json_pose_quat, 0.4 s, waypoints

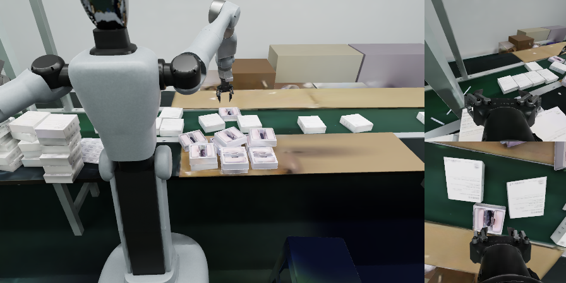R 609 -408 111, 26 -3 -97, -17 98 -7, 58. L 301 457 311, 75 -32 -58, -39 -92 -1, 102. Camera -903 -273 842, 83 -3 -56, -4 -100 0
{"right": {"position": [0.609, -0.408, 0.111], "rotation": [0.127, -0.087, 0.988, -0.025], "gripper": 0.058}, "left": {"position": [0.301, 0.457, 0.311], "rotation": [0.089, 0.870, -0.179, 0.451], "gripper": 0.102}}

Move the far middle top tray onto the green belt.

{"right": {"position": [0.551, -0.463, 0.115], "rotation": [0.125, -0.139, 0.981, -0.059]}}
